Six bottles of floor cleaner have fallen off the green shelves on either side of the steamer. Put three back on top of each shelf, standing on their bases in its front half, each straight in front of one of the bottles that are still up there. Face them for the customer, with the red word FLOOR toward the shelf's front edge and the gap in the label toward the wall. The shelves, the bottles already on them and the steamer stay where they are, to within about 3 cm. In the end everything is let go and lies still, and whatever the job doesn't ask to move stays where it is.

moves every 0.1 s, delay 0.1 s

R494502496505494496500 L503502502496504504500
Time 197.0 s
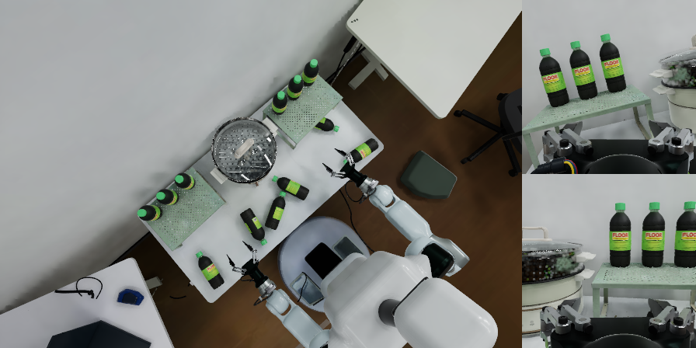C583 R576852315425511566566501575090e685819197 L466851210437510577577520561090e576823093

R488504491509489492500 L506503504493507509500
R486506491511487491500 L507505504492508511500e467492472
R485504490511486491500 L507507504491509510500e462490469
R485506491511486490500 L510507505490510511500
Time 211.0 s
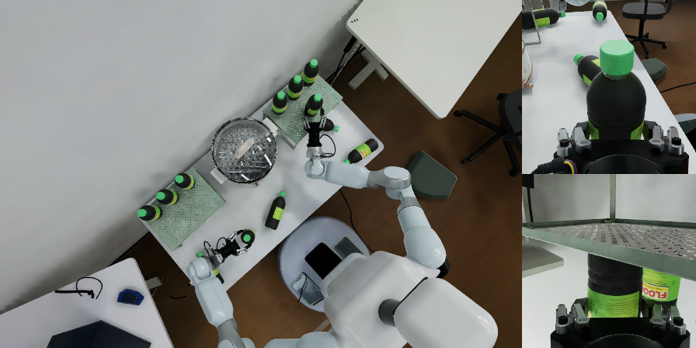C583 R558839371499478598400500499065e636812273 L483879222570556544553499415066e476798122

R500500499500499500525 L500501499500500500525
R500500499500499500525 L500501499500500500525
R500501500499500500522 L500501499500500500522
R500502500499500500507 L500501499500500500507
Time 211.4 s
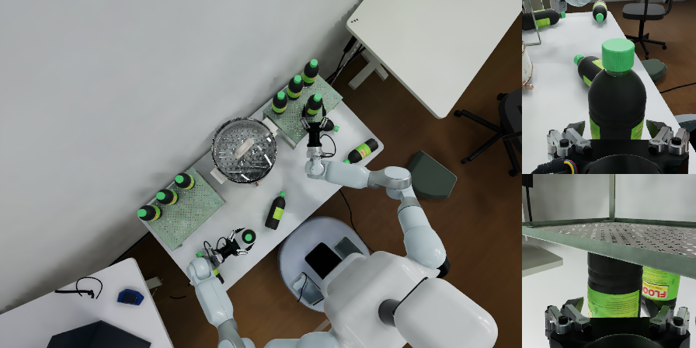C583 R558838371498478598400501498086e637812273 L483879222571556544553499415086e476798122

hold
hold
hold
hold
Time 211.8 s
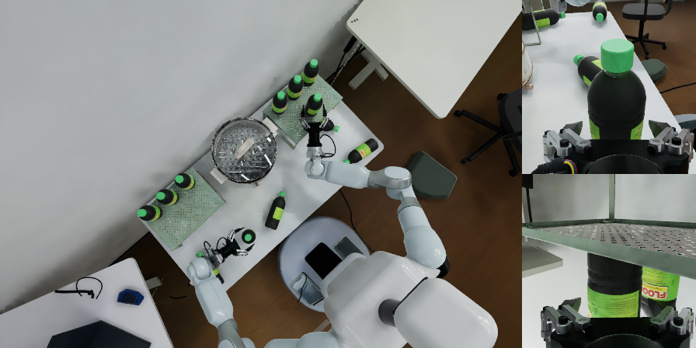C583 R558839371498478598400500498089e638812273 L483879222571556544553499415090e476798121

R500501500498495499500 L500501501500492500500
R499501500496490499500 L499501502500484500500
R503500501495489499500e534496498 L501501497499482500500
R504499501495490499500e534496496 L502499499499482500500
R506501501495490499500 L503498500500483500500
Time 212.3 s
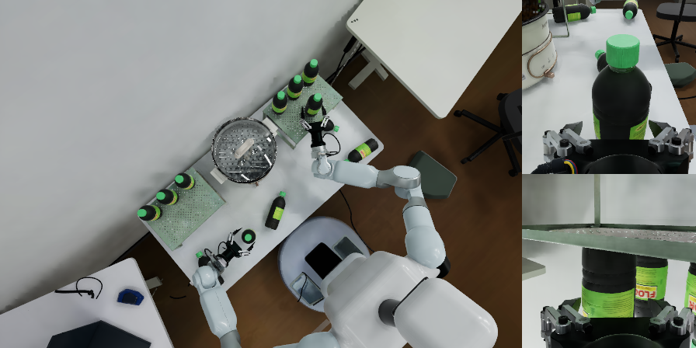C583 R556839371484484597401501484089e646810273 L482880223558556558571499430090e478795111

R504500501495489498500 L504499499500483500500
R504499502496490498500 L504499499499482500500
R503498502496490498500e527489498 L504499499499482500500
R503499502496489498500e527489497 L504498499500483499500
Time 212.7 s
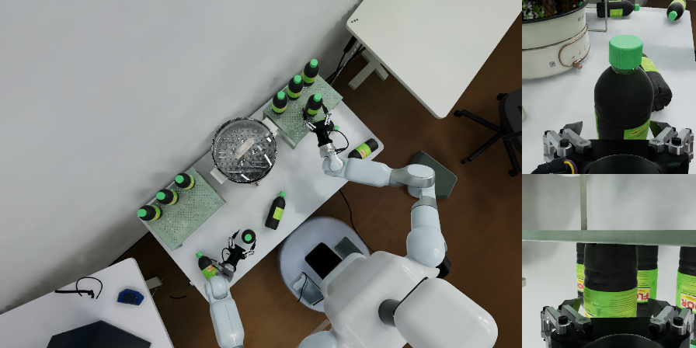C583 R555840370468492594405501468089e657805274 L481880223539557572588500452090e480790099

R505499502495489498500 L504499499500483499500
R505500502495490497500 L503500499499482500500
R504498502496490497500 L504499499499483500500
R502498502497489497500 L504499499500483499500
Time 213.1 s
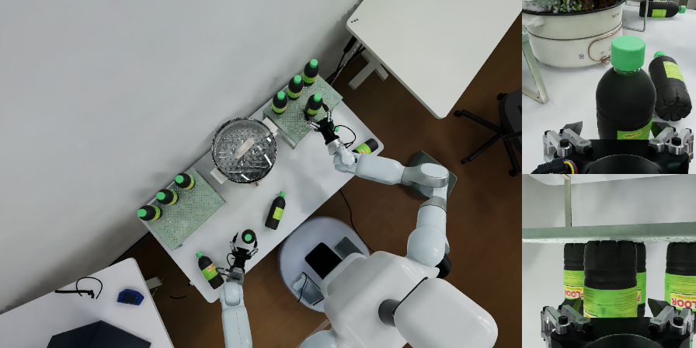C583 R555840369453500588412500453089e667799273 L480880223518558580598500478090e483786092

R503498503497489497500e518487498 L503499500500482499500
R504498503496490496500e517488497 L503500499499482499500
R504499502496490496500 L504499500499483499500
R503499502497489497500 L503499500500482500500e511512494
